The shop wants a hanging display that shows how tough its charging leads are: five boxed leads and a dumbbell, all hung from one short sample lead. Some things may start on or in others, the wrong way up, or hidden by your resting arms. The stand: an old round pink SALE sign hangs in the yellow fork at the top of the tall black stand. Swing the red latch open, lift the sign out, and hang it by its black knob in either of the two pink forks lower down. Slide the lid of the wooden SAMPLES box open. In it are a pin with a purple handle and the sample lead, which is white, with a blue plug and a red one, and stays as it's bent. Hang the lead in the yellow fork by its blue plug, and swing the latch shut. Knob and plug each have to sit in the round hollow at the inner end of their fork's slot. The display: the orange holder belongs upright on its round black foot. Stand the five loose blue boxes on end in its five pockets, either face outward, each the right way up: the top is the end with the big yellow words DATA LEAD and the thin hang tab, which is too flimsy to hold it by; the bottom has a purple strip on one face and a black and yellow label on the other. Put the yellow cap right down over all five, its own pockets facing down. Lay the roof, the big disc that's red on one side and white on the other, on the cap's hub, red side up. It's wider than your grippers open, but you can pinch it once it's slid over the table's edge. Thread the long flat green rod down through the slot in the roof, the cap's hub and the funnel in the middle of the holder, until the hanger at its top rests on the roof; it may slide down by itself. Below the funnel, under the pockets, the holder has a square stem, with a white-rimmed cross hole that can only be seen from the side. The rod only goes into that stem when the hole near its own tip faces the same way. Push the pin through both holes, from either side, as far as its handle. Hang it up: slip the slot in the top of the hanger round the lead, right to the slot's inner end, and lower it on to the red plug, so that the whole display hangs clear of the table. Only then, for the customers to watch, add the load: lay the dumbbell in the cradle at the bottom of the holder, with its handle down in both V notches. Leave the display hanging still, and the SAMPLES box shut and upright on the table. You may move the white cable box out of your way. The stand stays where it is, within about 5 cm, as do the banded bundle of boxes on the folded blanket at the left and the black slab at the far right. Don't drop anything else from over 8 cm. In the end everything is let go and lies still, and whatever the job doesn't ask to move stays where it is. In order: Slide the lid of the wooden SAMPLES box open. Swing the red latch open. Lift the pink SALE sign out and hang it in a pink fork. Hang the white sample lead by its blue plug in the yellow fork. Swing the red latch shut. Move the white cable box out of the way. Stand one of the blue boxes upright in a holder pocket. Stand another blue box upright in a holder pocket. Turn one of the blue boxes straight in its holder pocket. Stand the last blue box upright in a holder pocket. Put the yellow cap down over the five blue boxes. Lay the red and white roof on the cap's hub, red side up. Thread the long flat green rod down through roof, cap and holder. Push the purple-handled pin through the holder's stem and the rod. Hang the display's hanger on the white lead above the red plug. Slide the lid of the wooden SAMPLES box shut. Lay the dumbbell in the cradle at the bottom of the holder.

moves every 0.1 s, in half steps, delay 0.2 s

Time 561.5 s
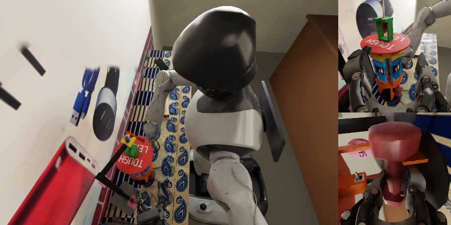C556 R458751312482531407506595530026e494676423 L477671280472485595596500528068e559638205

hold
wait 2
R502502500500498498514
R500502500500498498510
R500500502500500500508
R499506508
